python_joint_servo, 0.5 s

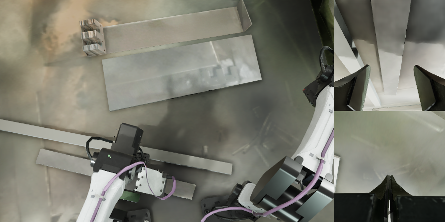R joints -41 87 76 -57 10 22, 229 -394 146, 15 -37 -92, -91 -41 1, 0. L joints -24 61 34 -63 0 88, 139 148 42, 0 0 -100, -93 37 0, 72. Camera 18 25 1027, 27 -4 -96, -15 -99 0
right.servo_j([-0.716, 1.527, 1.318, -0.987, 0.178, 0.391])
right.gripper.move(0.000)
left.servo_j([-0.414, 1.061, 0.587, -1.096, 0.000, 1.537])
left.gripper.move(0.072)

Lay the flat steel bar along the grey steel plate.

right.servo_j([-0.715, 1.525, 1.317, -0.978, 0.177, 0.393])
right.gripper.move(0.001)
left.servo_j([-0.361, 1.093, 0.539, -1.017, 0.003, 1.585])
left.gripper.move(0.073)
